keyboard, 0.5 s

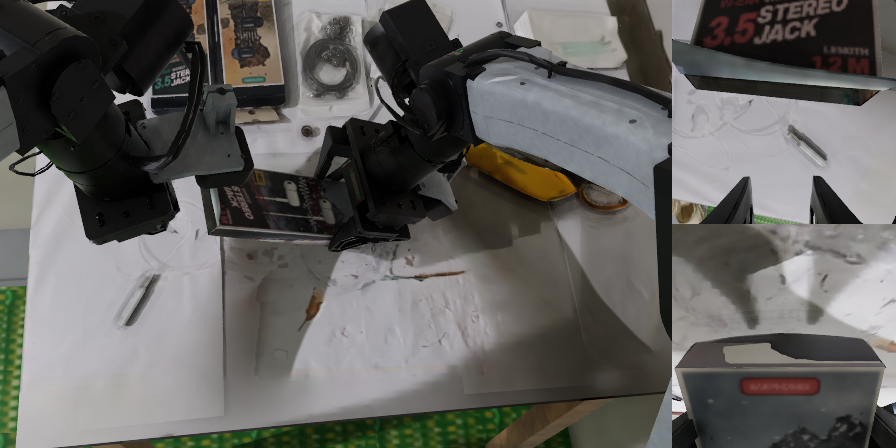R 31 657 297, -55 83 -15, 23 -2 -97, 70. L -131 567 255, 12 99 7, 33 3 -94, 29. Camera 713, 5 92 39, 100 -5 0

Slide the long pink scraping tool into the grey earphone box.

R> x4 L> a62 f43 w57 i13 q29 l12
